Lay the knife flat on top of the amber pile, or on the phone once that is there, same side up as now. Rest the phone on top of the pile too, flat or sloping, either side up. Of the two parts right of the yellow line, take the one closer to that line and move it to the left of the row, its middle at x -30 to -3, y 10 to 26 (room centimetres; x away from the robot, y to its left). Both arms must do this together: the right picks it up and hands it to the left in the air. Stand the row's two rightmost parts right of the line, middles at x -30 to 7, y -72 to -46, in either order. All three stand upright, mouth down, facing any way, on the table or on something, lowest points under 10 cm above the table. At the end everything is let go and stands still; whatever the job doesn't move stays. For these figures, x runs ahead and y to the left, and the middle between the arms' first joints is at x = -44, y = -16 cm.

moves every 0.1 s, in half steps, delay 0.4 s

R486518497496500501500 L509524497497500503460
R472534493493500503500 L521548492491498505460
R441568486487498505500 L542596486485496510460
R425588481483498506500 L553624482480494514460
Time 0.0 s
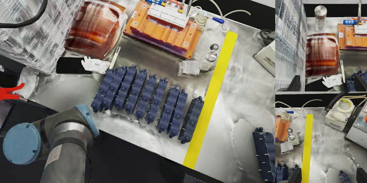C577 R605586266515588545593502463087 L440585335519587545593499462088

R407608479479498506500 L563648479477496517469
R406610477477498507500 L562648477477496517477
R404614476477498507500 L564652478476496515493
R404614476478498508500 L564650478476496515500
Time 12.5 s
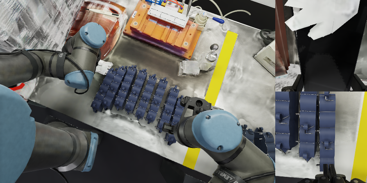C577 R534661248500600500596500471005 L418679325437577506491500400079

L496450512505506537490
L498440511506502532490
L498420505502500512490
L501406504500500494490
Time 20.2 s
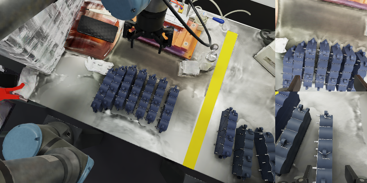C577 R628662216495591542599500511056 L506639317495598479598500479087

R494518513501504502500
R488538524501510502500
R486556526501510502500
R491556521
R497554514
R498554511
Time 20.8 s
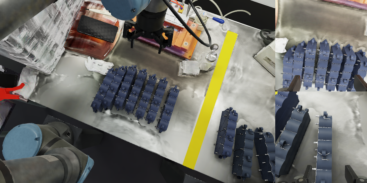C577 R628663217496591542600500510056 L506639317495598479598500479087

R499544509
R498536507
R500518504
R500508500
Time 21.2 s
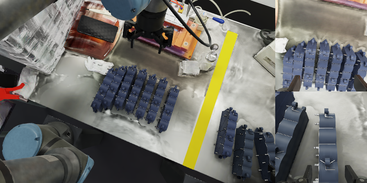C577 R626673221497590543600500506056 L506639317495598479598500479087

hold
hold
hold
hold
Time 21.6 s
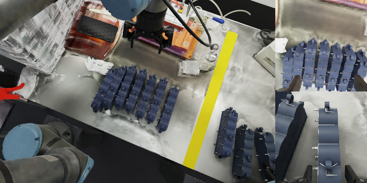C577 R626679222497590543600500506056 L506639317495598479598500479087

R500500500500500500460 L500500500500500500474
R500498500500500500460 L500500500500500500475
R500500500500500500460 L500500500500500500476
R500500500500500500461 L500500500500500500493
R501480502500500500466
R500460500500500500466
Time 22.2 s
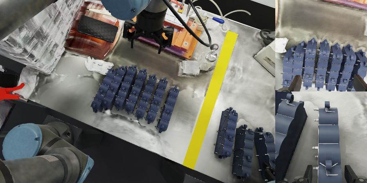C577 R626679222497591542600500506048 L506639317495598479598500479078

R501412502499500498466
R501382502
R489370511
R475388520
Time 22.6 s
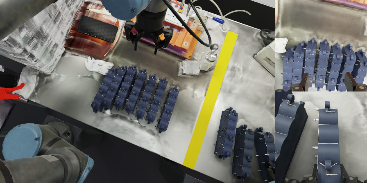C577 R626677221497591542600500506035 L506639317495598479598500479062

R441424543
R420448560
R390478577500502500490
R378490586
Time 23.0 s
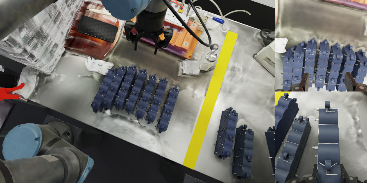C577 R625657222497591542600500506035 L506639317495598479598500479062

R370498591
R370498591500502500490
R372498591
R370500591500504500490
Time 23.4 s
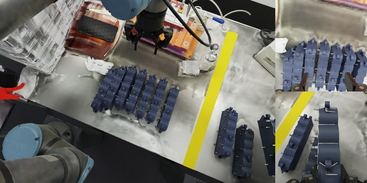C577 R610648234498591542600500506035 L506639317495598479598500479062

R372502591
R370502591
R372500593500502500490
R370500593
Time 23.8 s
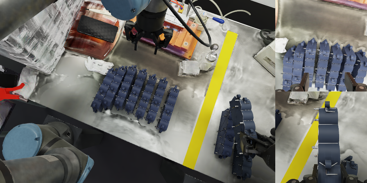C577 R586648251499591542600500504035 L506639317495598479598500479062

R370502591
R370504591500502500490
R370506591
R370508593
